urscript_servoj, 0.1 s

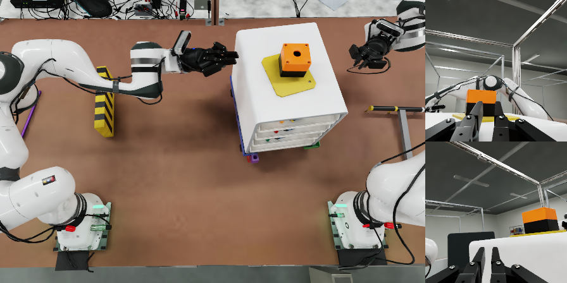R joints -29 45 15 -89 52 40 -129, 435 -462 348, -66 67 34, 69 72 -8, 13. L joints 26 73 -80 -111 -67 133 139, 422 -42 397, -29 -87 41, -94 33 3, 19. Camera -98 20 1039, 36 0 -93, -1 -100 -1
servoj([-0.5017, 0.7842, 0.2645, -1.5572, 0.8999, 0.6904, -2.2514]) # right
rq_move(218) # right
servoj([0.4610, 1.2715, -1.3960, -1.9310, -1.1757, 2.3191, 2.4307]) # left
rq_move(200) # left

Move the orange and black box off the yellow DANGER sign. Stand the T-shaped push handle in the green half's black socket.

servoj([-0.4975, 0.8718, 0.2058, -1.2135, 0.6367, 0.5807, -2.1403]) # right
rq_move(155) # right
servoj([0.3034, 0.8756, -1.3905, -1.8082, -1.1131, 2.5953, 2.0227]) # left
rq_move(108) # left
